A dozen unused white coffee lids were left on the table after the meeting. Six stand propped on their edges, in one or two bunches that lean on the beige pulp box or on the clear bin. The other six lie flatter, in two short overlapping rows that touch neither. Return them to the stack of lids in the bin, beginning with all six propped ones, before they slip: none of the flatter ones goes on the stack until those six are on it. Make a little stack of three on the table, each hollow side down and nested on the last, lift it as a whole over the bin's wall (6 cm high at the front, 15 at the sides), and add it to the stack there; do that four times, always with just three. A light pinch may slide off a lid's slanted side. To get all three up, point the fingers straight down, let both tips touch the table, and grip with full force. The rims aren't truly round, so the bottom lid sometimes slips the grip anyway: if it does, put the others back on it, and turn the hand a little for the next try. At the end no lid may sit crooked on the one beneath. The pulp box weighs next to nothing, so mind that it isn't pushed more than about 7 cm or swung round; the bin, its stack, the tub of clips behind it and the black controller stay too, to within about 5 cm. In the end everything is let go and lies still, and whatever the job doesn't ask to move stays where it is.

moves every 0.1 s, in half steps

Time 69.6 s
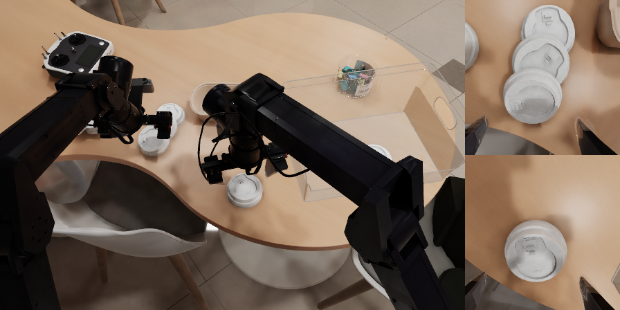C556 R497663344496600504598503522087 L439664376511593535599492491087

R496536499497500495500 L500538516499502494500
R496554499495500493500 L502550517
R497564500494500492500 L505552517
R499556502497500495500 L506542515
R502546501 L507536514
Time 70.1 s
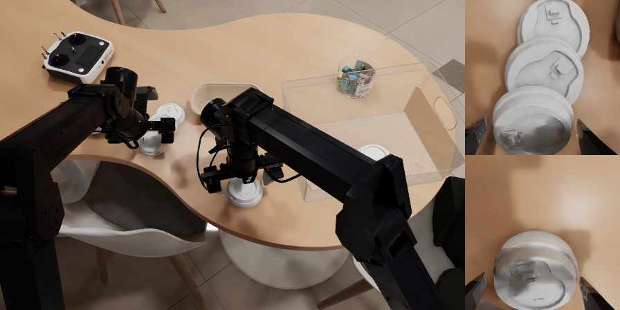C556 R496674343499600501598501522087 L439674380513593535599490490087

R500538503 L505520507
R499534504 L504508501
R500522503 L504502498498500499479
R502512504 L504502498498500499479
R503512503 L504502498498500499486
